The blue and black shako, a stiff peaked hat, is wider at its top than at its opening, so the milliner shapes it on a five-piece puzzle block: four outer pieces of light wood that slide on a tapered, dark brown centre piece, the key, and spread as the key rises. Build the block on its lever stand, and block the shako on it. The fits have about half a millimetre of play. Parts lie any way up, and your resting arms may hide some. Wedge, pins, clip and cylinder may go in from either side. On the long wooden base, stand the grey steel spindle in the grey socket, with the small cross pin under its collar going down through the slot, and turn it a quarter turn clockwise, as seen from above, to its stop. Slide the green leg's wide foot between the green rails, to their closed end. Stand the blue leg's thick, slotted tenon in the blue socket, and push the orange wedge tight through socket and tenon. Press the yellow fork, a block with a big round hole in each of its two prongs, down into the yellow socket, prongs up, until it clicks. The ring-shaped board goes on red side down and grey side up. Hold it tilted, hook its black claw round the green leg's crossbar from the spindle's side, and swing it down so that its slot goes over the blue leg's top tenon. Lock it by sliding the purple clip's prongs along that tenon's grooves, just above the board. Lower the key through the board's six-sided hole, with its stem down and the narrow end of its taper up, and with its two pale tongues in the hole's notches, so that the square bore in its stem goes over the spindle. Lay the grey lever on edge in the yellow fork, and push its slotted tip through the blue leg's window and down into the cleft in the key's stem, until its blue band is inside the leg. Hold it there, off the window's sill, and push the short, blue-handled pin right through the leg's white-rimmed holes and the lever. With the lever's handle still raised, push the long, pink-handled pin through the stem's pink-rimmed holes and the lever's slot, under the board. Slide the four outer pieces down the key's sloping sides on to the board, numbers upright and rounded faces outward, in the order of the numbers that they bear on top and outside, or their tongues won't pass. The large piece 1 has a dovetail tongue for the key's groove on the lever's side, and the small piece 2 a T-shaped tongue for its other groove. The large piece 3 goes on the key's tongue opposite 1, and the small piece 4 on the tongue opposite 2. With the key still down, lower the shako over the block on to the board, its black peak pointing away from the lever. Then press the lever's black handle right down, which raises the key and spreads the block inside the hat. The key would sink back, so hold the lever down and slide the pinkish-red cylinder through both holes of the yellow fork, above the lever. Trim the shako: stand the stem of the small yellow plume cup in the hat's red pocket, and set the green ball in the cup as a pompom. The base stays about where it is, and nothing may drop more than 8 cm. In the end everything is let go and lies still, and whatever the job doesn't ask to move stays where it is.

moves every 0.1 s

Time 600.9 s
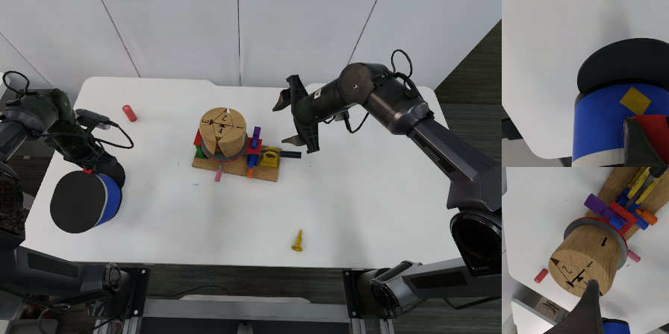C564 R520622335454585525529541413071 L401649318488599491596510475022

L499492497504481499490
L499494496503482498490
L499495495503481498490
L500496495502483498490
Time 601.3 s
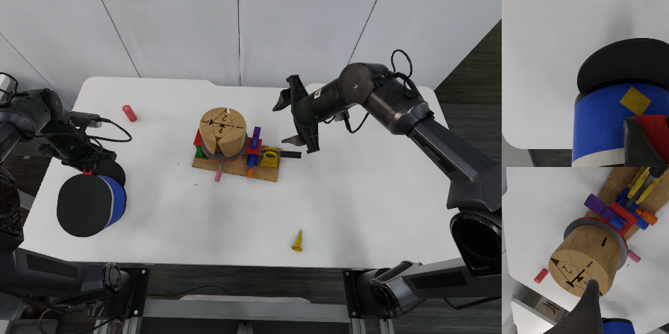C564 R520622335454585525529541413071 L401648316493599491600507495022

L500496497502489500490
L499495499502495501490
L498495500502497501490
L498495501502498501490
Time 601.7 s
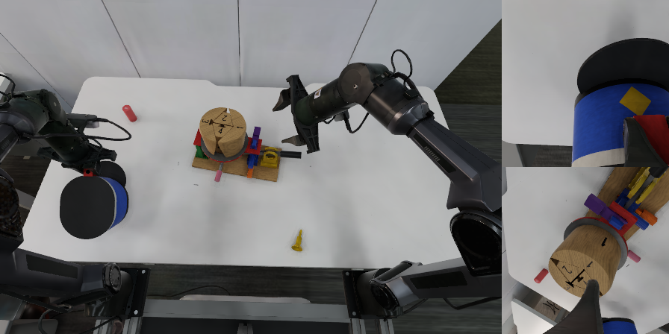C564 R520622335454585525529541413071 L401648315494599491600506501022

L498495501502498501490
L499496501
L499497501
hold
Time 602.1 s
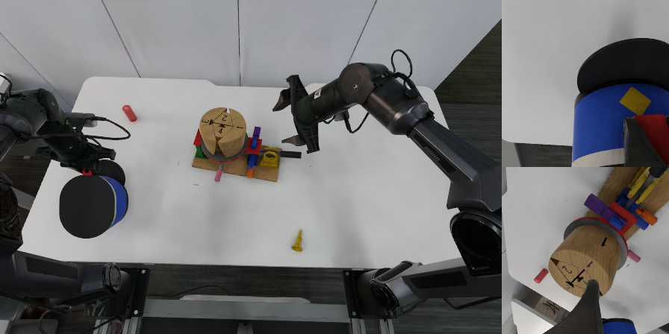C564 R520622335454585525529541413071 L401647316494599492600507502022

hold
hold
L500501497500492499490
L501502493500484497490
L503503490500478496490
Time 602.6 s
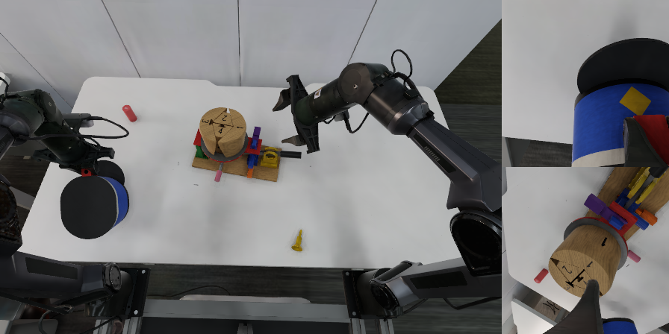C564 R520622335454585525529541413071 L401647315495600492599506512022

L505504488499476495490
L507505488499476494490
L507505489499476494490
L508506489499476494490
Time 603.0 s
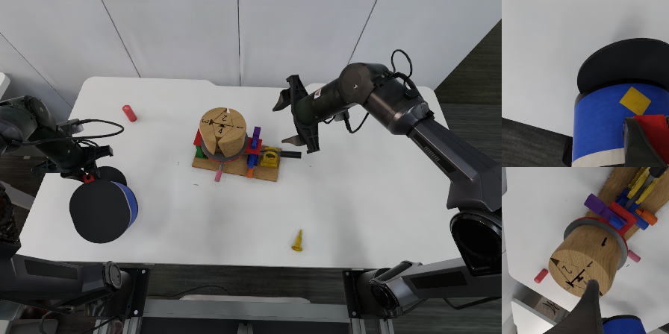C564 R520622335454585525529541413071 L402649311503600491592501539022

L509507489498476494490
L510508489498476494490
L510508490498476494490
L511508491498476493490
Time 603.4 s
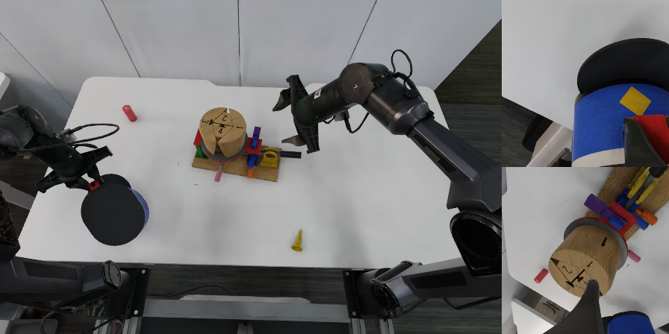C564 R520622335454585525529541413071 L405651307512599490578497562022

L511508493499476493490
L512509494499476493490
L513509494498476493490
L515510494498476493490
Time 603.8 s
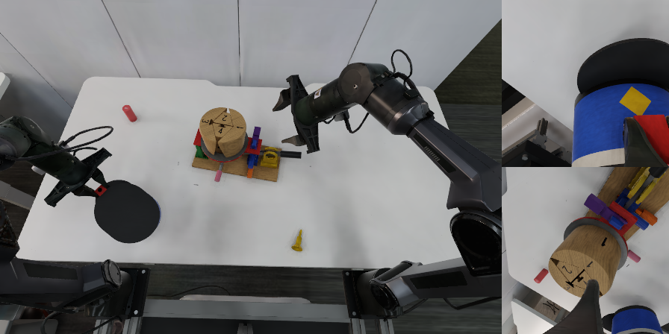C564 R520622335454585525529541413071 L408653304522597491559494581022

L515510495498476493490
L516510496498476492490
L517510496497476492490
L519511497497476491490
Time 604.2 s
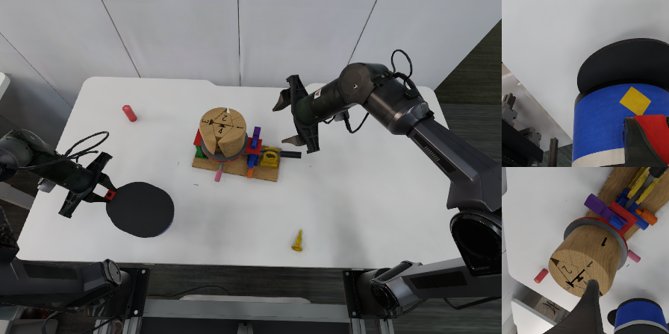C564 R520622335454585525529541413071 L414656301532595495535494594022

L519511497497476491490
L520512499497477491490
L520512499496477491490
L520514500496478491490
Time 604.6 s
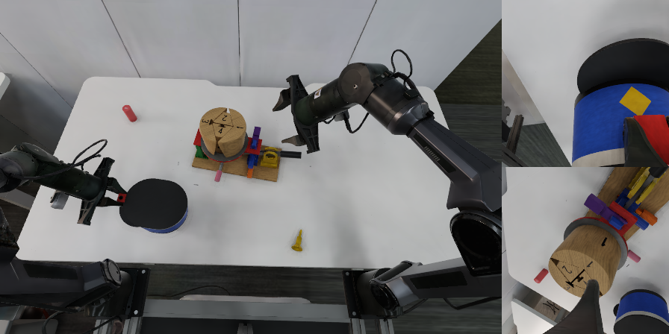C564 R520622335454585525529541413071 L420660300542591500509495599022

L520515500496478490490
L518519500496481491490
L516520500496485493490
L511516501497490495490
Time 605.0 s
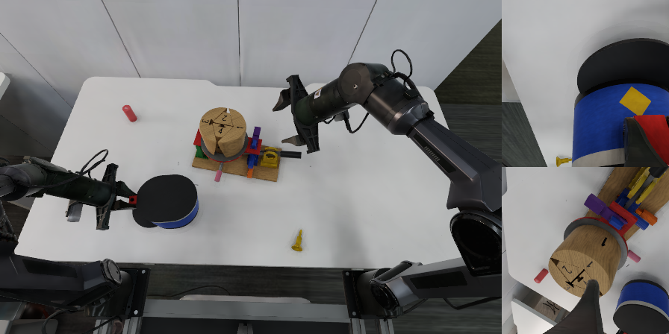C564 R520622335454585525529541413071 L425664300549587507489499599022

L506515501498494497490
L503515500499497498490
L503515499
L503514498
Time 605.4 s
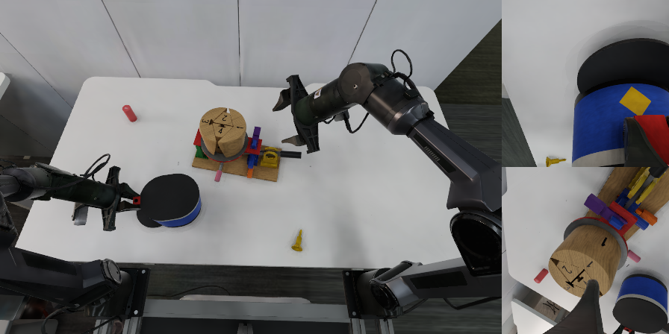C564 R520622335454585525529541413071 L426668300550586508484500599022

L503512498
L502512498
L502513498
L502512498
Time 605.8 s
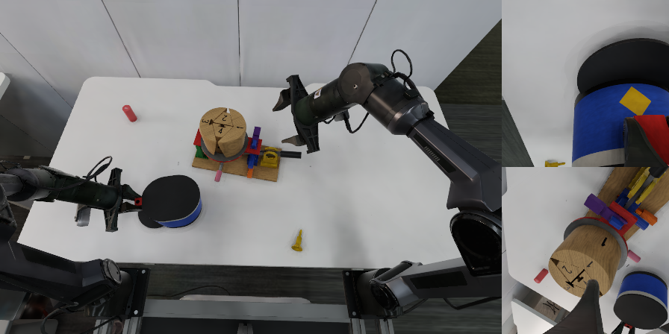C564 R520622335454585525529541413071 L426671301550586509484499599022

L503509497
L503506497
L503505497
L502505497
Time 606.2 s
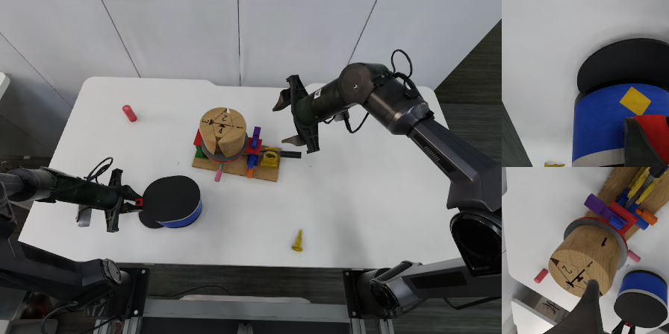C564 R520622335454585525529541413071 L426672301550586509484499599022

L502504497
L502503498
L501502499
hold
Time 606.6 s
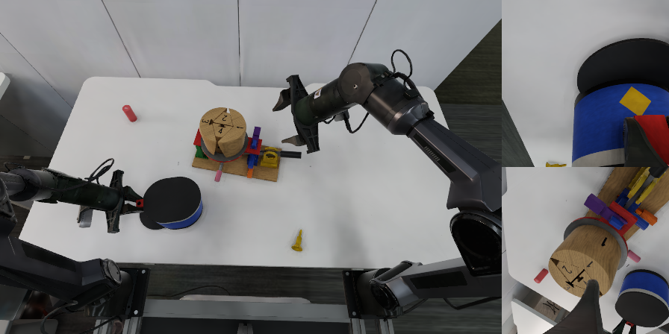C564 R520622335454585525529541413071 L426672300550586508484500599022

hold
hold
L500501499499500500521
L500501499499500500521
L500500500499500500517
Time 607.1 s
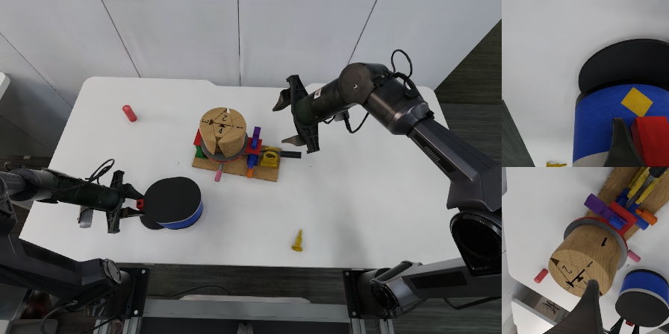C564 R520622335454585525529541413071 L426673300551586507484501599040

L500499500
hold
hold
hold
hold
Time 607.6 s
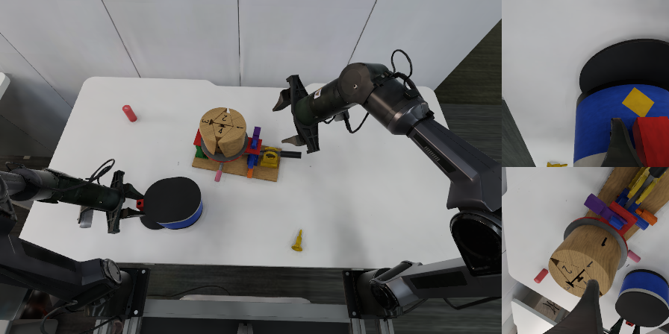C564 R520622335454585525529541413071 L426673300551586507485501599041

hold
hold
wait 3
L494490500
L488480500
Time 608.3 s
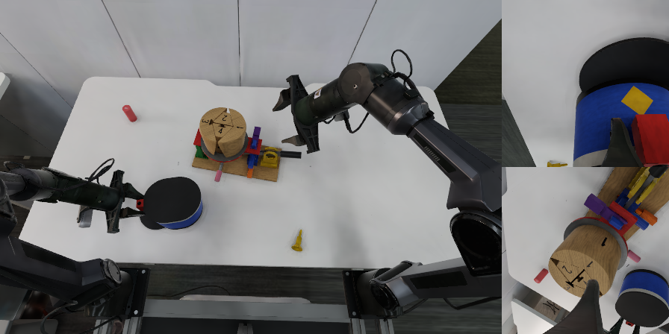C564 R520622335454585525529541413071 L426671300550586507485501599041

L484472499
L482469497500499500500
L485471485500502497500
L489473475499505495500
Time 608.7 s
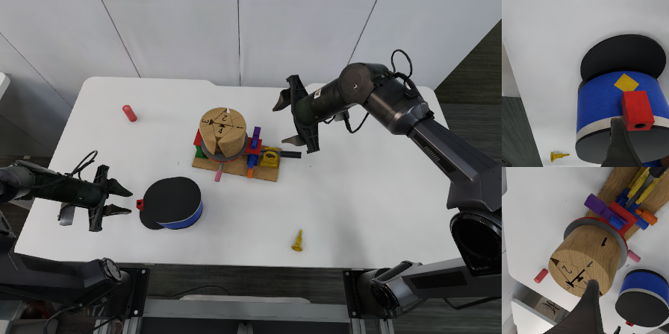C564 R520622335454585525529541413071 L420662298551586507486501599041

L493482473505508490500
L495488476511510487500
L493496487518509488522
L493502494522507490522
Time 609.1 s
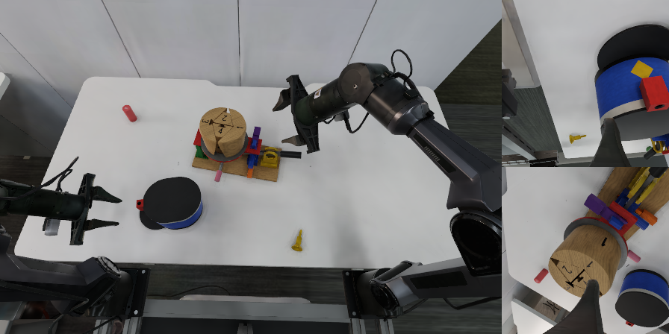C564 R520622335454585525529541413071 L417658291560579512494490599057

L493505500524504491512
L492506502525502493500
L492506503526501494500
L493506503526500495500
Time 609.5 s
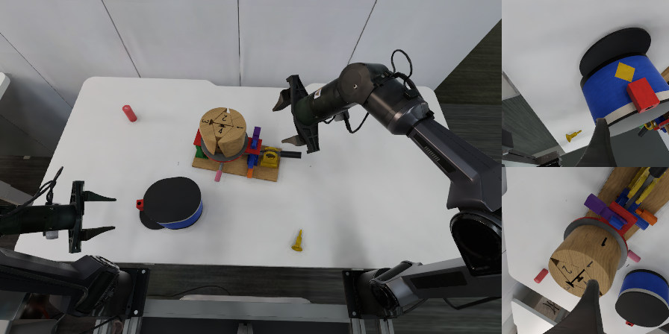C564 R520622335454585525529541413071 L413660291566569530495464593063

L493506502527499497500
L494506501527498498500
L496505499527497500500
L498505498527496501500
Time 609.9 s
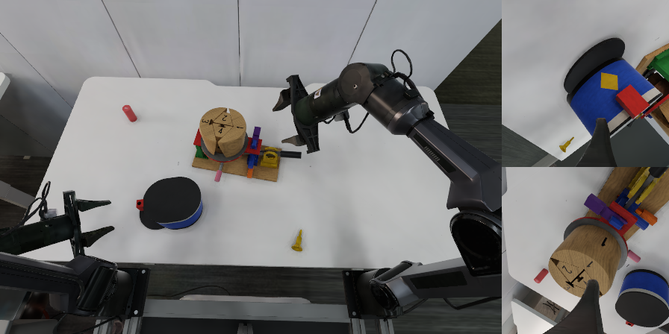C564 R520622335454585525529541413071 L410663291565558549493440579063

L502503497525495502500
L505501496524495502500
L508500496519496501500
L510500497514497501500
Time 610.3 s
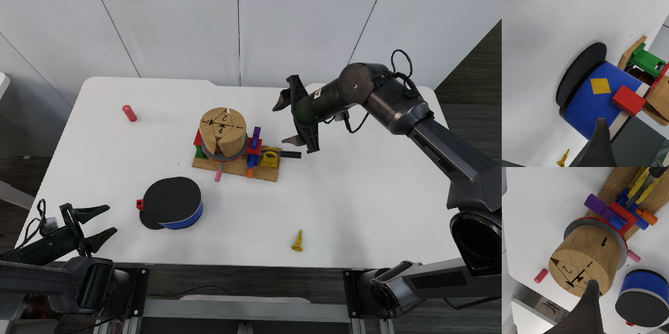C564 R520622335454585525529541413071 L411664289562546564492423563063

L510499498511497500500
L508499499507497500500
L507500500505498500500
L509500501504499499500
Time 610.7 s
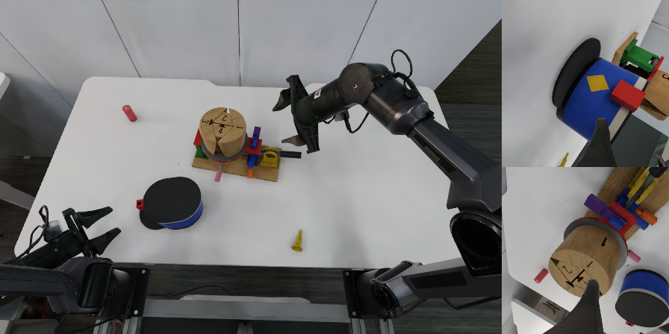C564 R520622335454585525529541413071 L414663288560542568492418557063

L510499501504499499500
L508499501503498499500
L505499501503498499500
L503500501
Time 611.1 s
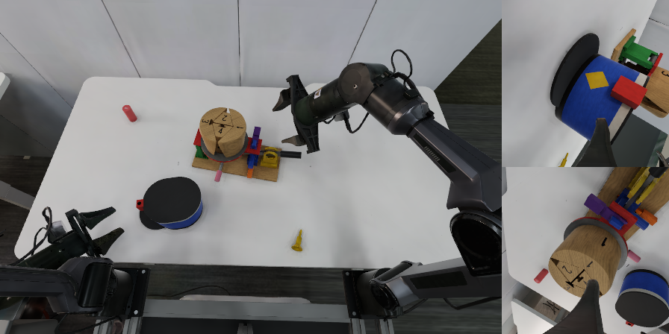C564 R520622335454585525529541413071 L415663288560541569493417555063

L502500502
L502499502
L502499502
L502499501
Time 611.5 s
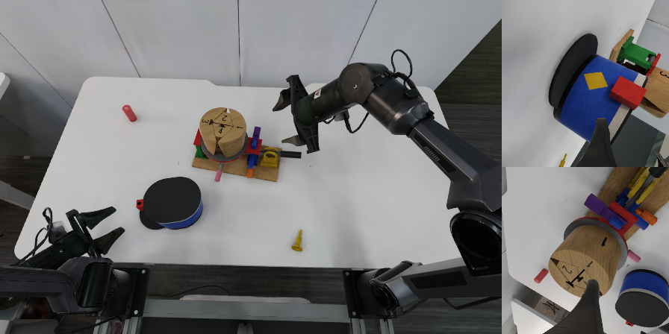C564 R520622335454585525529541413071 L416663288560539570492417554063

hold
hold
hold
hold
L506504506
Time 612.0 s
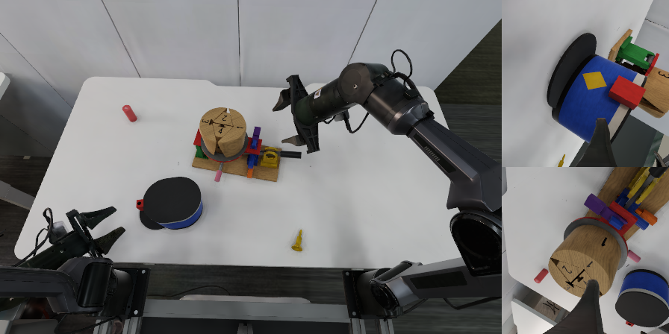C564 R520622335454585525529541413071 L416663288560539570491416554063

L512507513499501499500
L517510518
L518511519
L512509514
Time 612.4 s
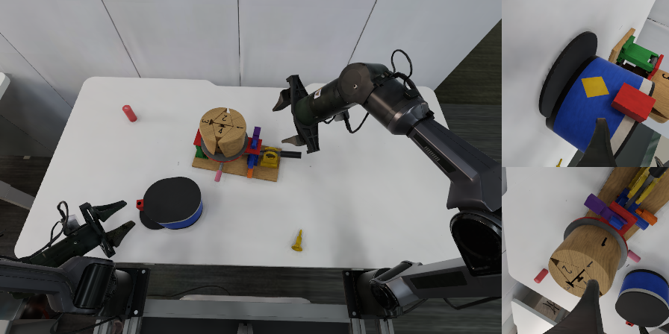C564 R520622335454585525529541413071 L421666294560538570489417555063

L509508511
L509507510
L510506510
L506504507
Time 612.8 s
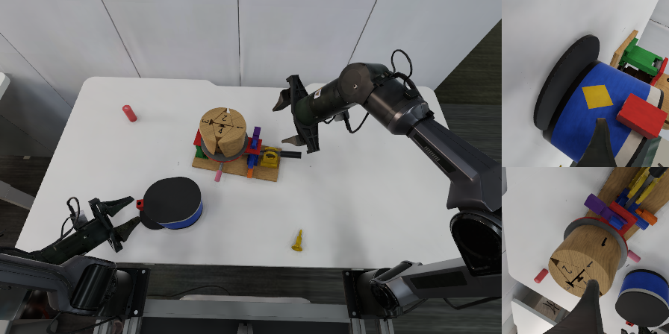C564 R520622335454585525529541413071 L424668297560539570490417555063

L505503506
L506503505
L507503506
L505502504
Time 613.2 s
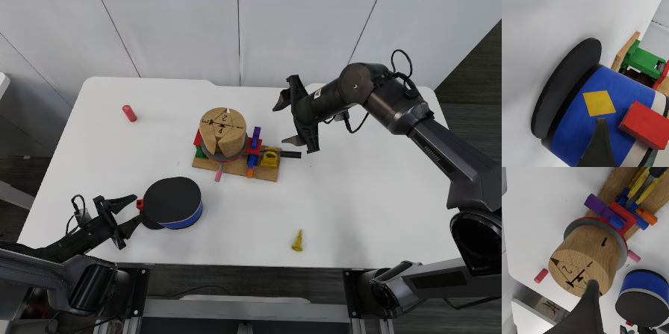C564 R520622335454585525529541413071 L425670299560539570490417555063

L505501505
L506501506
L505501505
L503499503
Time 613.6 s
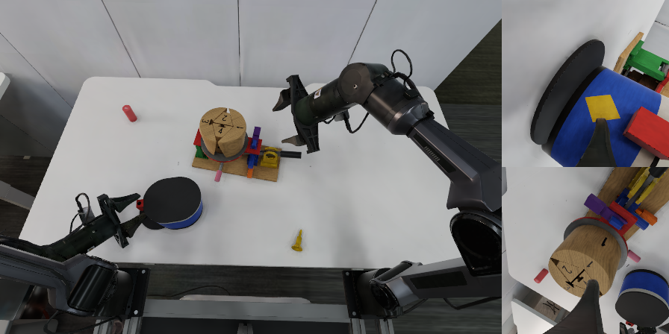C564 R520622335454585525529541413071 L426671300560540570490418556063

L502498502
L502497501502501500460
L502497501502501500460
L502497501502501500460
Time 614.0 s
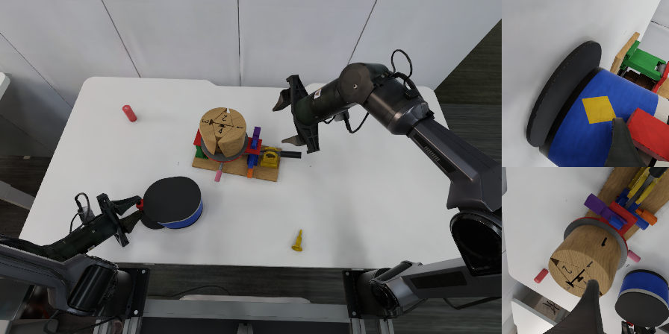C564 R520622335454585525529541413071 L426670301559539570490417554039

L502500500500501500462
L502500500500501500462
L501500500500500500462
hold
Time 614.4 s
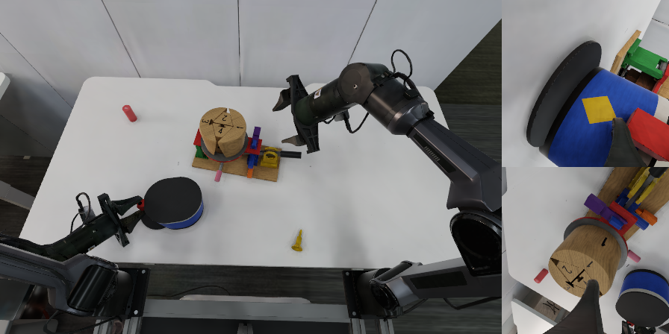C564 R520622335454585525529541413071 L426670301560539570491417554039

hold
hold
hold
L500494500
L499487500
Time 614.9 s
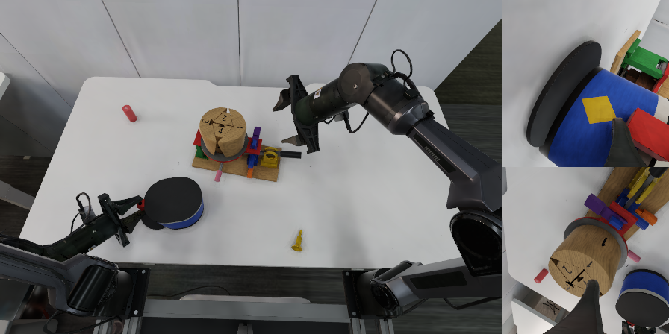C564 R520622335454585525529541413071 L427670301560539570491417554039

L496477502500498500490
L494468504500497500490
L485467512500493501490
L477470519500489502490
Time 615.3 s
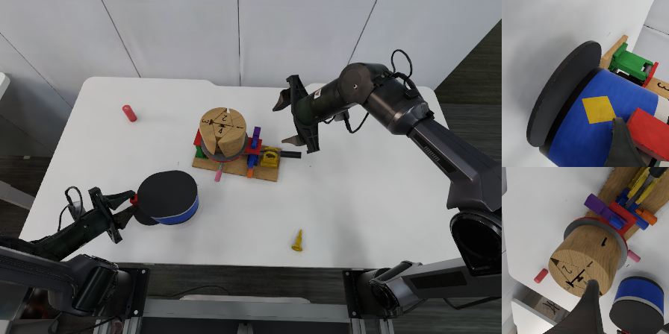C564 R520622335454585525529541413071 L424661302555542572491417555039

L471473524500487503490
L477481519500490502490
L473473528502491502490
L469464537504491503490
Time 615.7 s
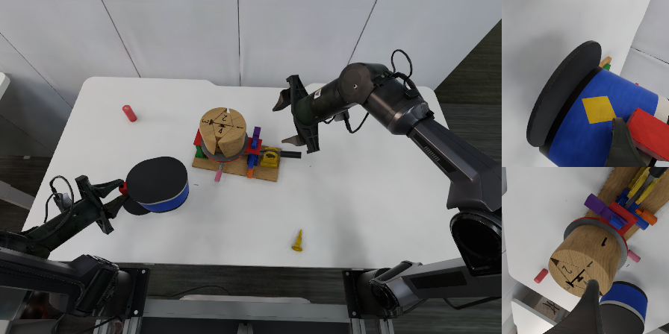C564 R520622335454585525529541413071 L417655309546544577488417555039

L473451547506492501490
L480443551507495499490
L495439551508499497490
L505436549508503496490
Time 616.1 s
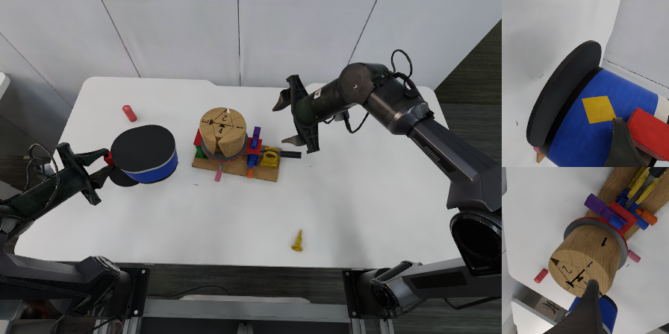C564 R520622335454585525529541413071 L412640324544540580486415550039

L517437546507506495490
L525438544507508494490
L534442540505510494490
L539445538504511494490
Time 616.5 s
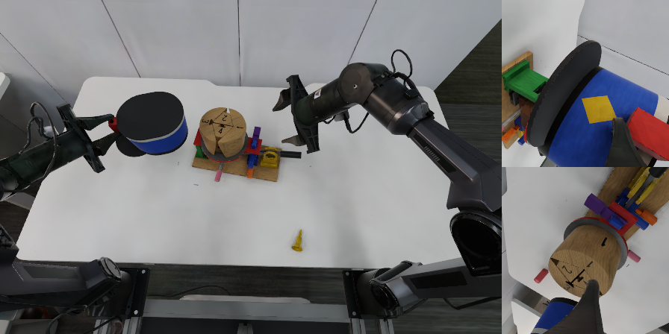C564 R520622335454585525529541413071 L421624338555533576486413548039

L539454531503511496490
L537462525502510497490
L535469522501509497490
L523478516501506498490
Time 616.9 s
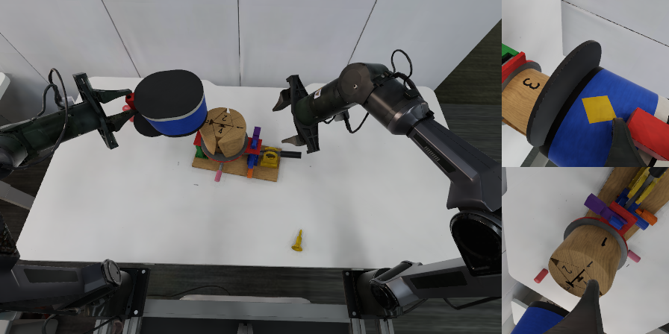C564 R520622335454585525529541413071 L434613346566530569489413548039

L524484514500506499490
L529486514499508501490
L537485516499510501490
L528486513500508500490
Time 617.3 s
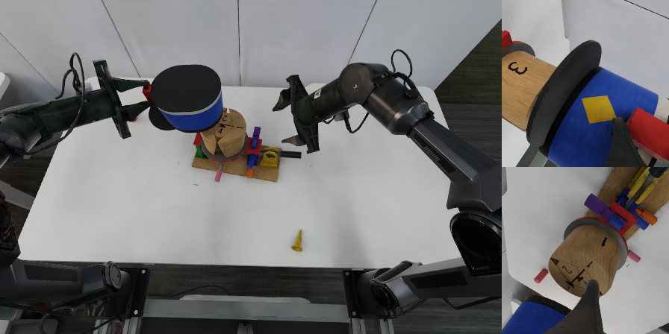C564 R520622335454585525529541413071 L444611349573531561494414551039

L528494512499508501490
L528500512499508503490
L530502512499508503490
L521500509500506502490
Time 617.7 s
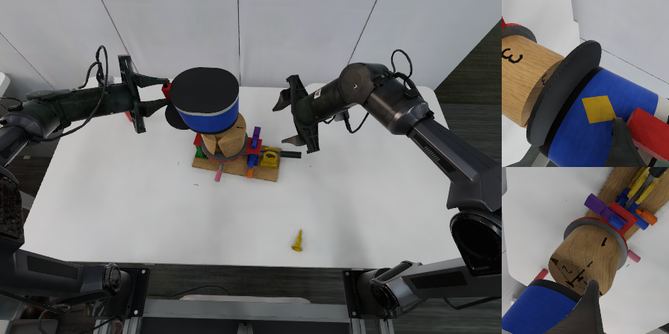C564 R520622335454585525529541413071 L454613352578534552501416554039

L514502508500504502490
L510504507500503503490
L509504507500503503490
L508503507501502502490
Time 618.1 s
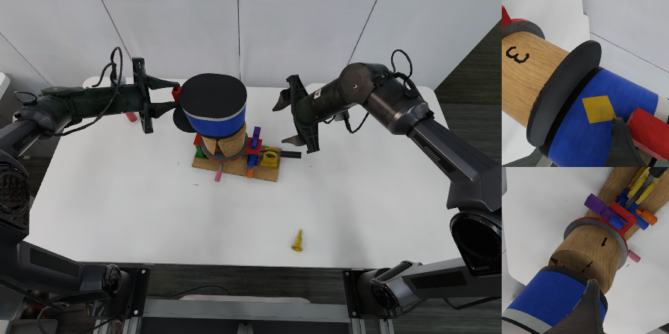C564 R520622335454585525529541413071 L458616353580537547506417556039

L507501507501501502490
L505499506
L504498506502501502490
L503499505503501502490
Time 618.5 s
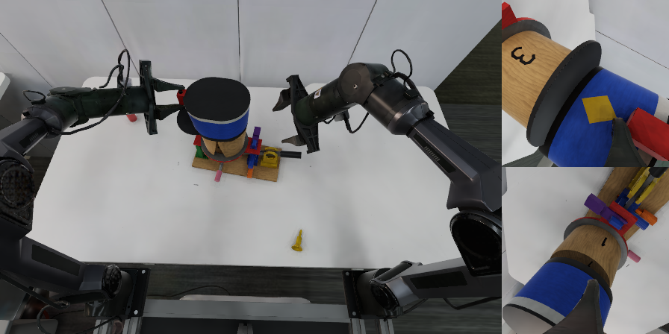C564 R520622335454585525529541413071 L460619353580539545508418557039

L502500505503501502490
L502498505503501502490
L501496505
L500494505
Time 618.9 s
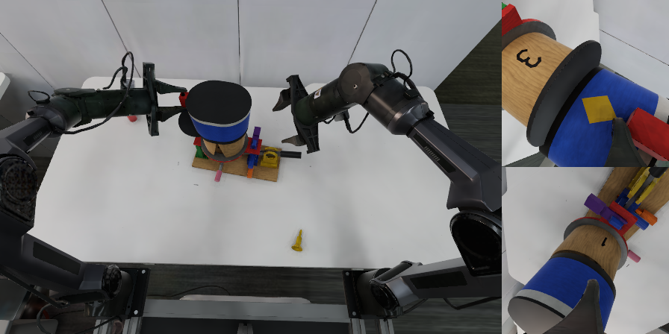C564 R520622335454585525529541413071 L461621353581540544509418557039

L500492505503499501490
L499492505503499501490
L500493504
L500494502
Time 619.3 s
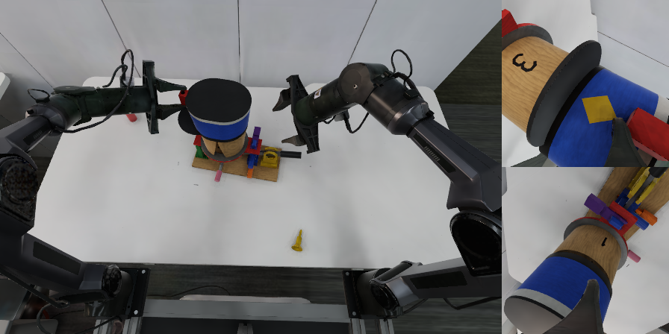C564 R520622335454585525529541413071 L460620355580540545510418556039

L500496501
L500497500
L500497500
L500497500
L500498499
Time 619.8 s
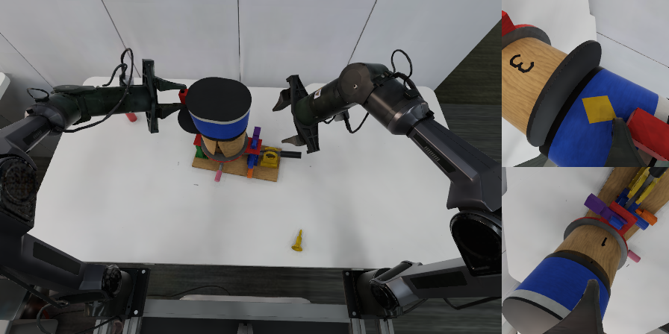C564 R520622335454585525529541413071 L460620355580540545510417555039

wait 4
L500502500
L501503500
L501505499
L502507499
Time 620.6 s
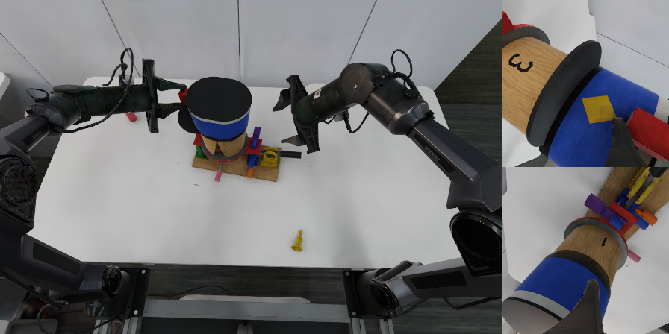C564 R520622335454585525529541413071 L461620355580540545510417555039

L501510499
L501512500
L500510501
L500511501
